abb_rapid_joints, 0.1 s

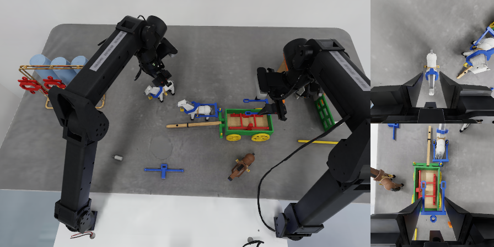R joints 3 106 92 -73 -21 -89, 352 -233 127, -1 35 -94, 100 3 0, 51. L joints -22 136 135 -79 4 28, 456 100 111, 12 -13 -98, -78 -63 -1, 39. Camera 3 -16 717, 43 3 -90, 3 -100 -2
T_ROB_R: MoveAbsJ [2.7,106.4,91.6,-73.3,-20.7,-89.4], vmax, fine, tool0;
T_ROB_R: g_MoveTo 51.1;
T_ROB_L: MoveAbsJ [-22.0,136.0,135.3,-78.6,3.9,28.3], vmax, fine, tool0;
T_ROB_L: g_MoveTo 38.6;

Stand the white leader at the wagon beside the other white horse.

T_ROB_R: g_MoveTo 41.3;
T_ROB_L: MoveAbsJ [-22.1,136.3,133.9,-76.8,4.8,28.7], vmax, fine, tool0;
T_ROB_L: g_MoveTo 39.2;
